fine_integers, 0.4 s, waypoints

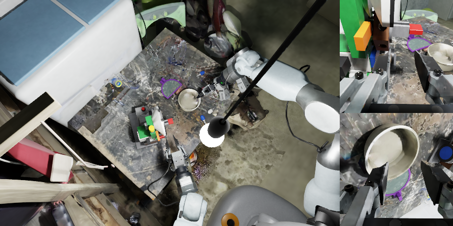R 581 -427 128, 39 37 -84, 27 83 49, 40. L 590 -153 191, 73 -63 -27, -64 -76 3, 29. Camera 483 17 1099, 17 -28 -94, -85 -53 0
58060,-42667,12835,5185,26833,6523,3968,58951,-15334,19081,20830,-7371,15609,2905

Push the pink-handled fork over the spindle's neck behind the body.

56729,-51681,6535,4347,28531,-586,4044,58955,-15316,19056,20835,-7372,15601,2900
